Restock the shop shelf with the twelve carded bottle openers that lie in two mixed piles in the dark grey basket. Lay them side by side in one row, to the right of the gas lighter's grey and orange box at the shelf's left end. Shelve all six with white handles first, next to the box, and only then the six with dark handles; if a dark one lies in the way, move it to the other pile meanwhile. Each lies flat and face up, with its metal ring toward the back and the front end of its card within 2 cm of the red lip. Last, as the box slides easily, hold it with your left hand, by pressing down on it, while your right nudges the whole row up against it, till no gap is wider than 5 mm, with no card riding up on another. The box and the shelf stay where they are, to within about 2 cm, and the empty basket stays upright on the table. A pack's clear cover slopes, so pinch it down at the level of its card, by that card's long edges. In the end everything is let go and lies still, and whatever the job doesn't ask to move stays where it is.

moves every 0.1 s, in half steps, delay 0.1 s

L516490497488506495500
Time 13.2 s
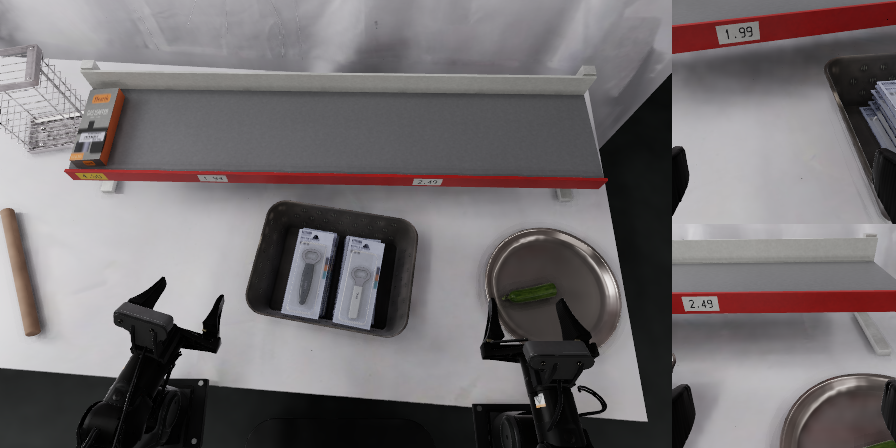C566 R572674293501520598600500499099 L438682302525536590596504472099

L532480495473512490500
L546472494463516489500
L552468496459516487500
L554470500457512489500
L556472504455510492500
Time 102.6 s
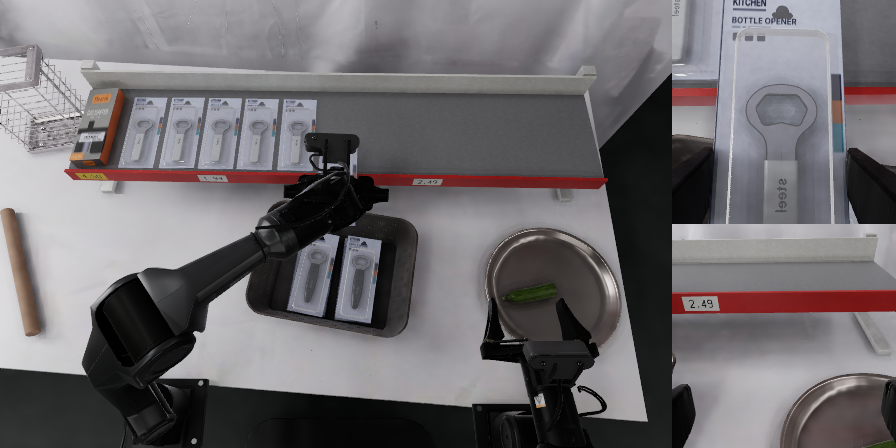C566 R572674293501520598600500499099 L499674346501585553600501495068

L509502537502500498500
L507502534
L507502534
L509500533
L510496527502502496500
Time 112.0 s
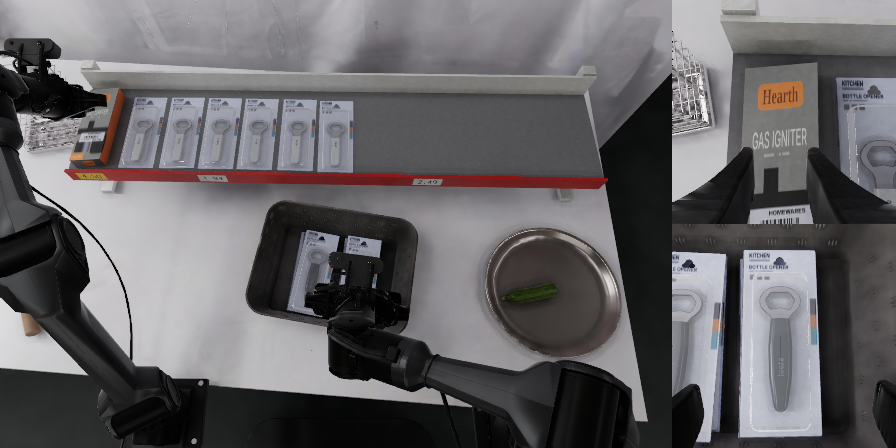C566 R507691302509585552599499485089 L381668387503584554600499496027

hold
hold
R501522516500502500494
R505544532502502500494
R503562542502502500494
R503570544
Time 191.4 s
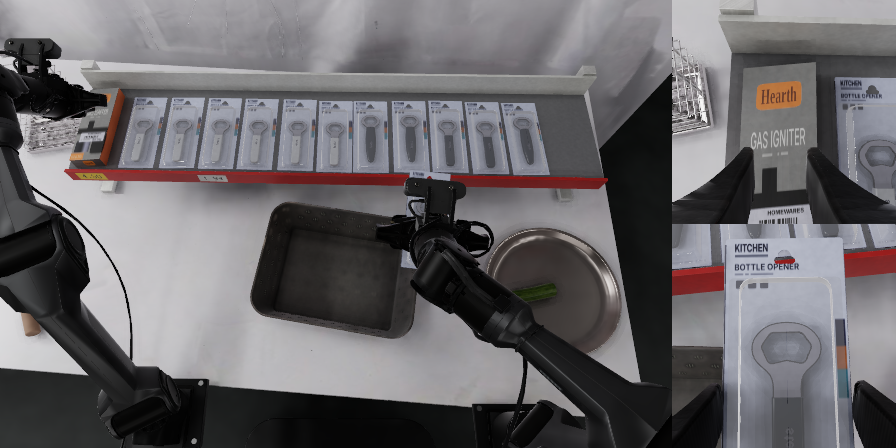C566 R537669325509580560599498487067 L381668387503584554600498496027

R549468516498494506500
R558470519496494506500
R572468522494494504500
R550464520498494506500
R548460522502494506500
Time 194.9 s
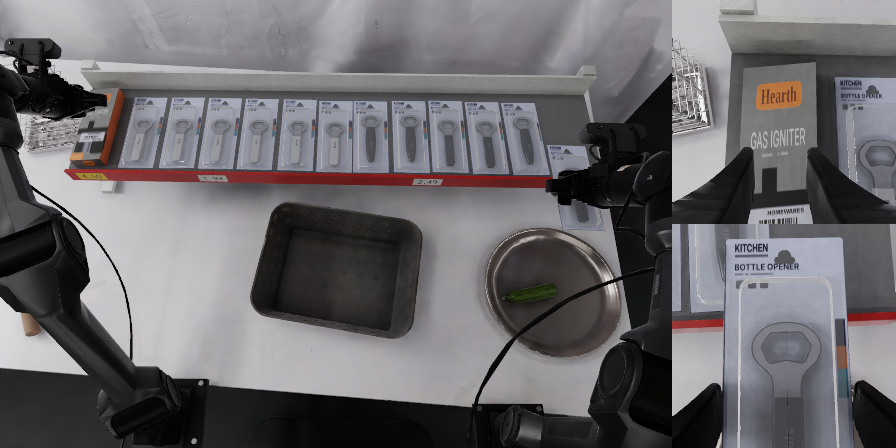C566 R600670341501590544600501495067 L381668387503584554600498496027

R496492500
hold
hold
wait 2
R523510516
R549516532500498500500
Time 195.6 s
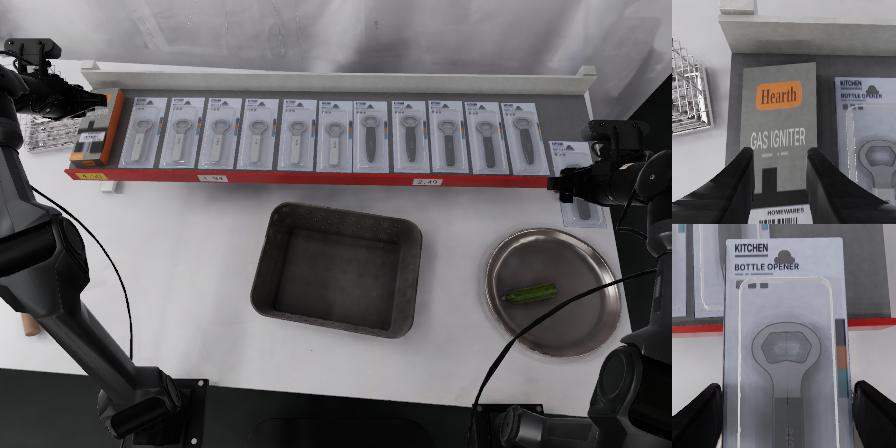C566 R600668341502589545600500495067 L381668387503584554600498496027

R563524541
R557526532
R537530531
R521530532498496502500
R515528533
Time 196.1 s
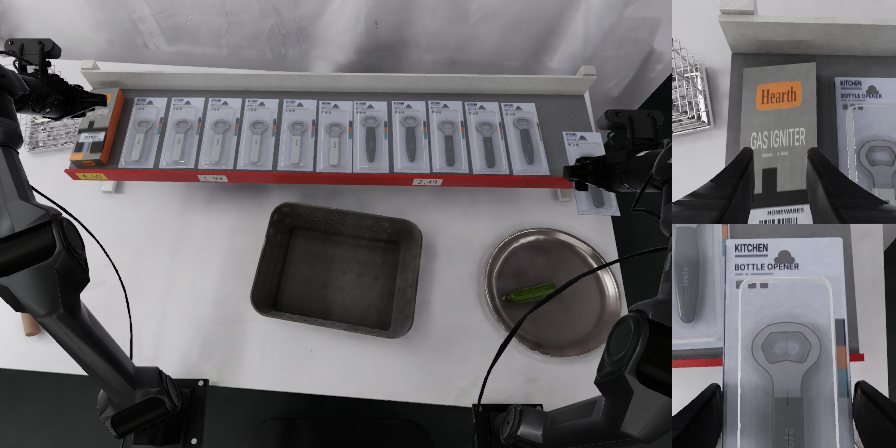C566 R609671348501589546600501496067 L381668387503584554600498496027

R512526529
R512522525
R512518523
R510516521
R508516521
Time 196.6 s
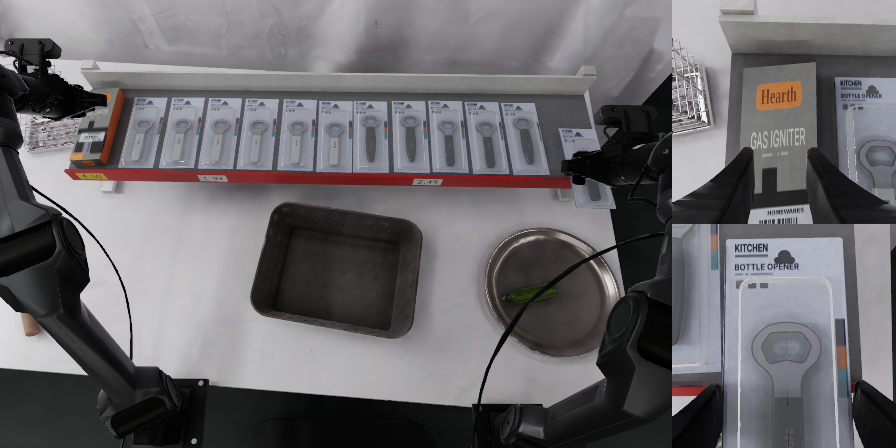C566 R610675353499589545600502497067 L381668387503584554600498496027

R508516519
R508516519
R507512515
R505508512
R505506508
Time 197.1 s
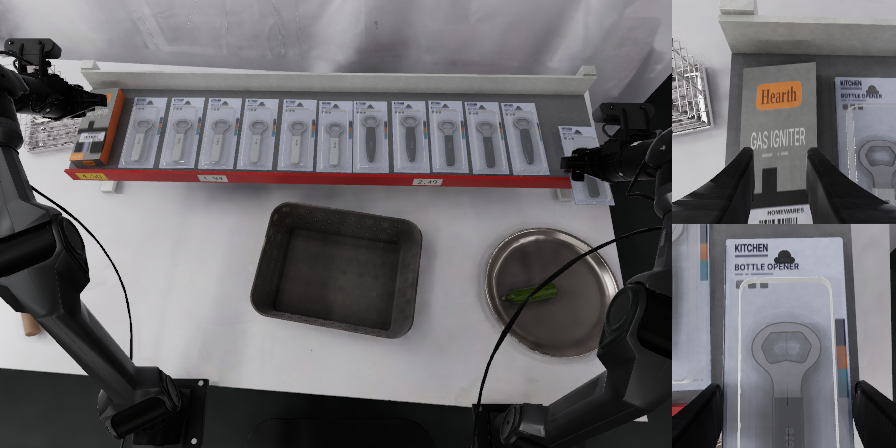C566 R611677355500589545600502497067 L381668387503584554600498496027

R502506506
R502506506
R502506506
R502506504
R502504504
hold
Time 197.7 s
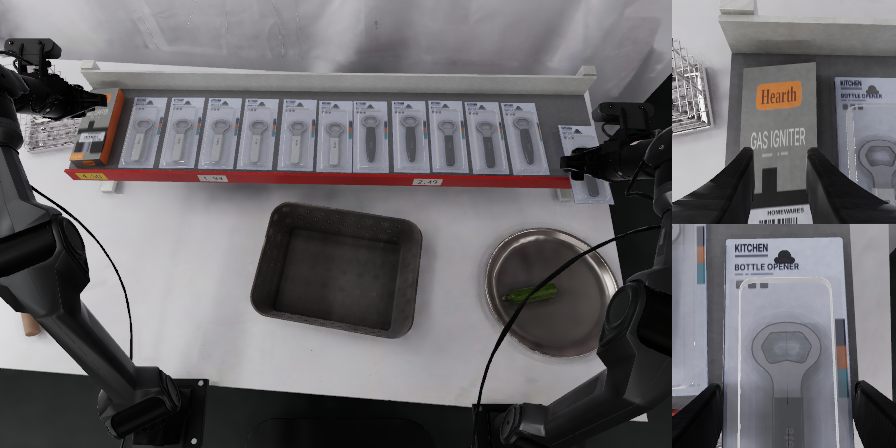C566 R612678356500589545600502497067 L381668387503584554600498496027

hold
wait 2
R496502528502498498500 L500512498
R493504559 L498526498498500500500
R492506571504498500500 L498530498
R493514565 L498530498
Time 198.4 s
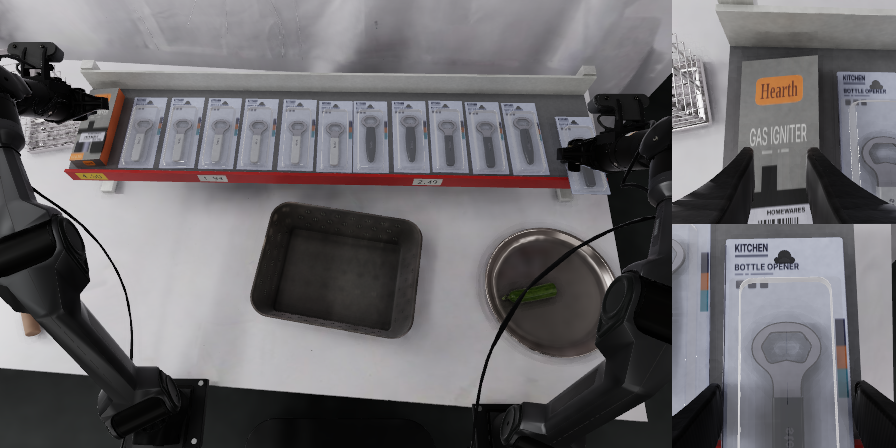C566 R611678363500588547600501499067 L381670386503585553600498496027

R492520555 L498532498
R495526539 L500526500
R498528526 L500518500
R499526512 L500510502
R500524506 L500506502
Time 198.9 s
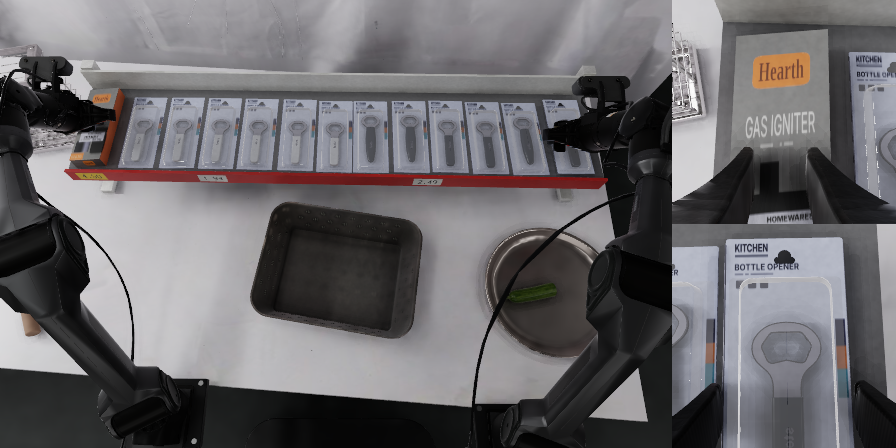C566 R609682374499588548600502500067 L381677386503585552600498496027

R502516500 L500506502
R504510500 L502506502
R506506498 L502508500
R504506496 L502512500
R504506496498502498514 L502514500
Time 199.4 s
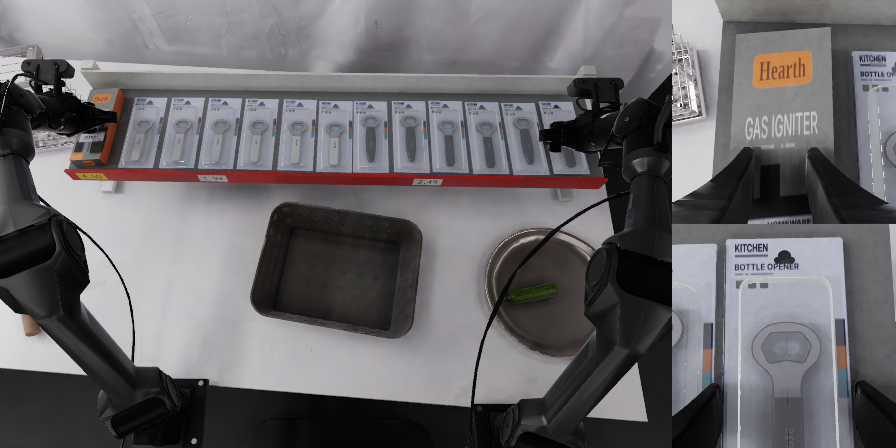C566 R609684375499588548600502500067 L381678386503584554600499496027

R504506496498502498508 L502516500
R507486487 L502518500
R508464479 L502522498
R511456483 L502520498
R519450488 L502520498
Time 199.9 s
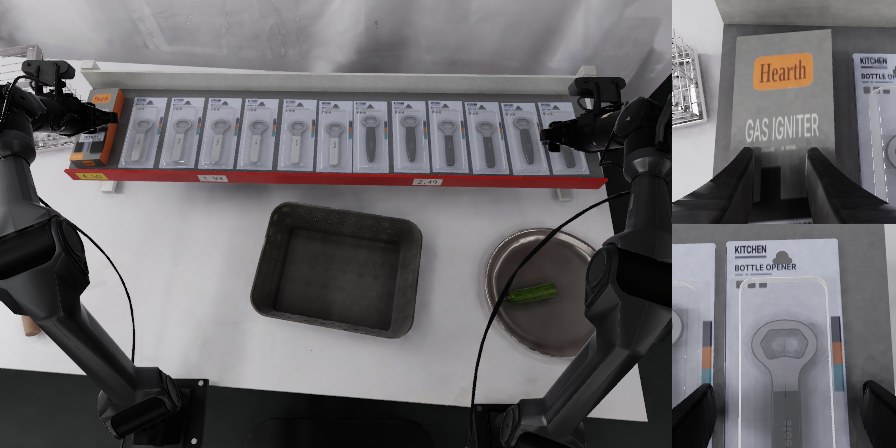C566 R609683375499588547600501499075 L381679386503584555600499496027

R534462495500504500500 L502520496
R540476497500504500500 L502520496
R540492497 L502520496
R530502496 L502520496
R524502496498500502494 L502518496
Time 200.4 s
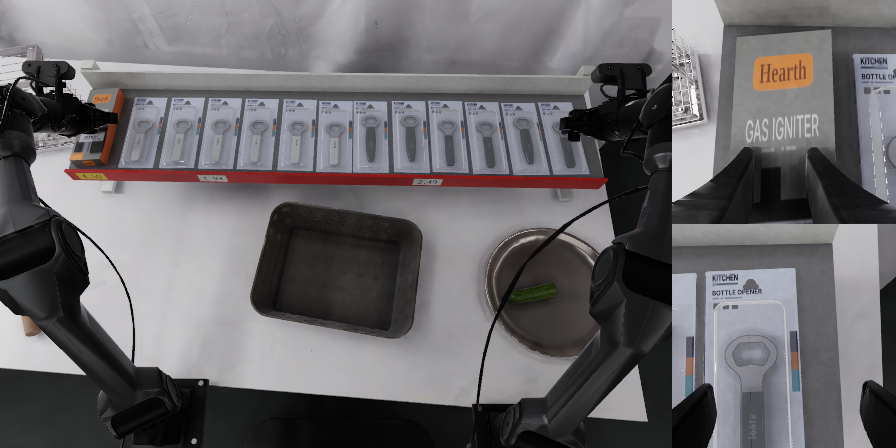C566 R615676375501587549600501497075 L381679386502583555600500496027

R518500497500500502494 L502516498
R518498497500498502488 L502516498
R518496499500498502488 L502514498
R518496499500500502488 L502514498
R516496499500500502488 L502514498
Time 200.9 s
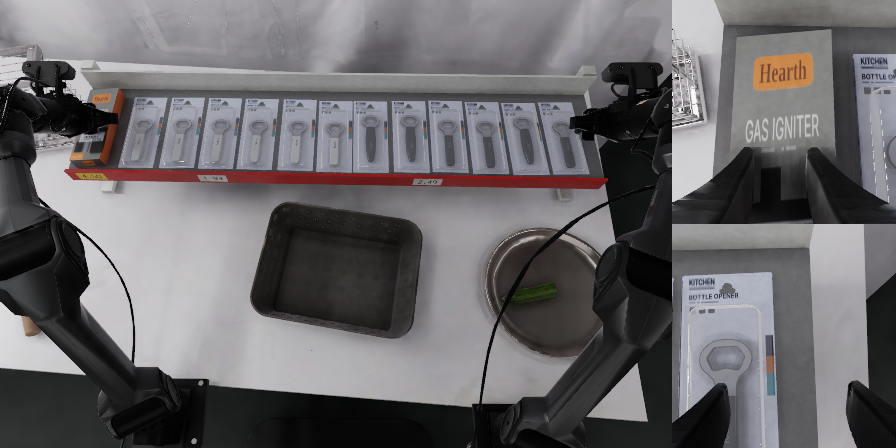C566 R620675376501587550600500497058 L381679386502583555600500496027

R510498497498500502488 L502512498
R506500496498498502488 L502512498
R502502494498498502488 L502512498
R500502494498498502488 L502512498
R500502494498500502488 L502512498
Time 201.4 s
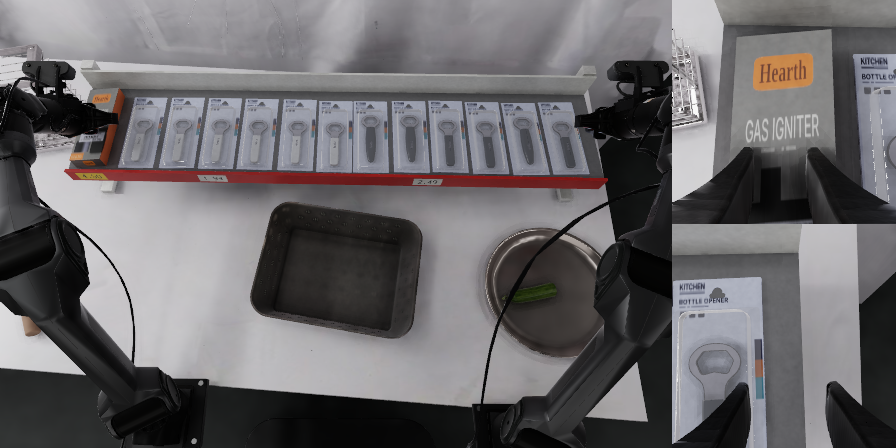C566 R621675376501586551600500497036 L381679386502583555600500496027

R500502494498500502488 L502512498
R500502496498500502488 L502512498
R500502496498500502488 L500512496
R500502498498500502488 L500510496
R500500500500500500491 L502510498
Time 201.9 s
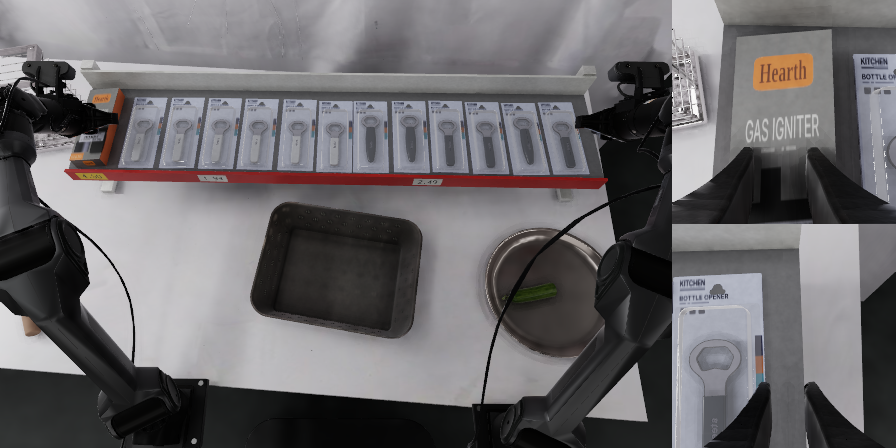C566 R621675376500587550600501497013 L381679386502583556600500496027

R500500500500500500493 L502512498
R500498502500500500495 L502510498
L502512498
L502512498
L500510496
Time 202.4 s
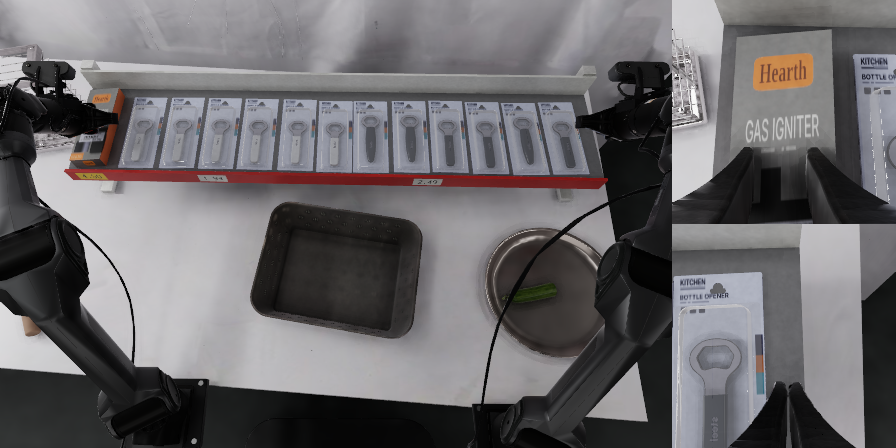C566 R621675376500587550600501497000 L381679386502583556600500496027

L500510496
L502512498
R502528502 L502510498
R502554504 L502510498
R502560504 L500512496
R502550502 L502512496
R500534502 L502512498
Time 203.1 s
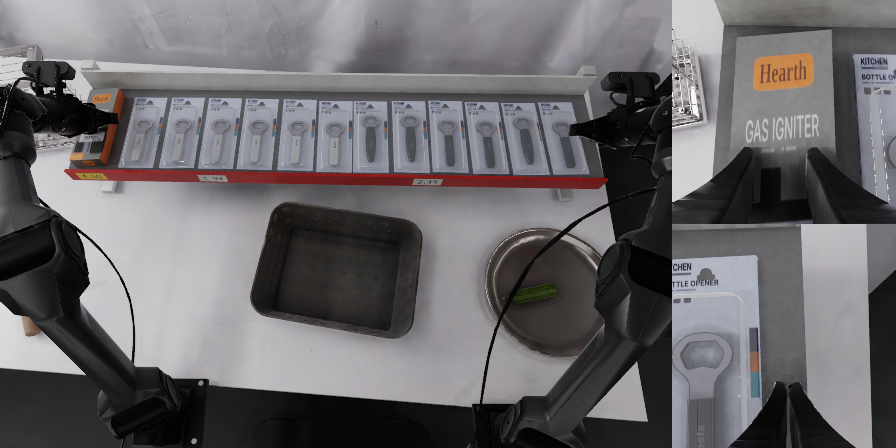C566 R621682376500587549600502497000 L381679386502583556600500496027

R500526502 L502512498
R496514502 L502510496
R492512503 L502510496
R484512501 L500512496
R480512500 L502512496
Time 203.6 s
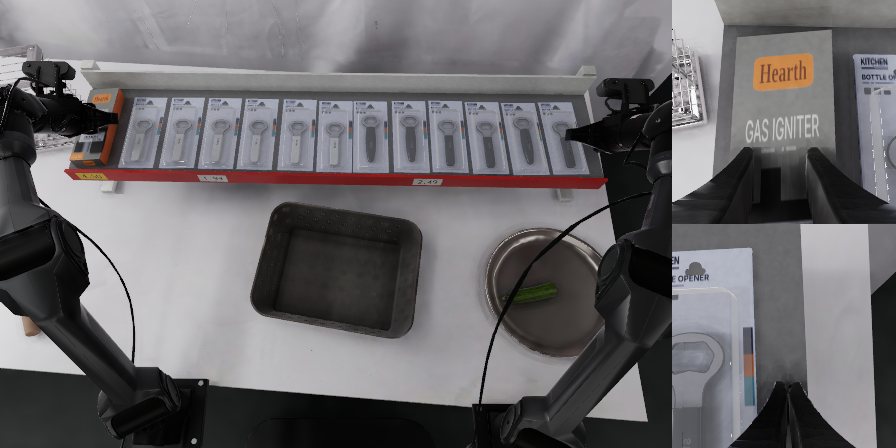C566 R622685376500586550600501497000 L381679386502583556600500497027

R466512499 L502510498
R450512498 L502512498
R442514499 L502512496
R440514497 L502510496
R442514497 L500512496
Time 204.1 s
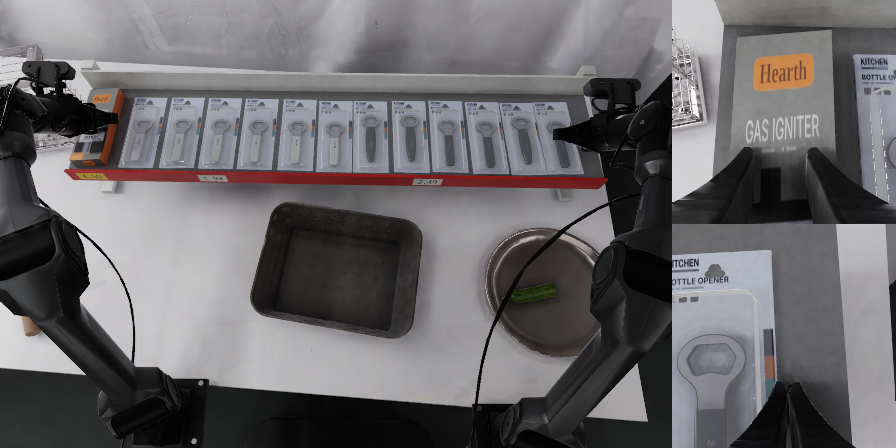C566 R615685377500586551600501497000 L381679386502583556600500497027

R442514497 L502512496
R440512497 L502512498
R437514495 L502512498
R435514495 L502510496
R435514495 L502510496
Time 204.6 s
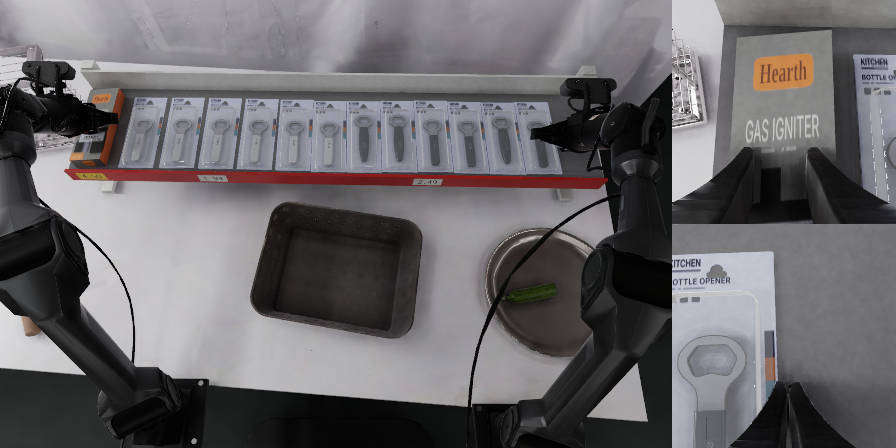C566 R606685377501586551600501496000 L381679386502583556600499497027

R452514496 L502512496
R453514494 L502512496
R455514494 L502512496
R453514494 L500512496
R459514495496496500500 L502512496
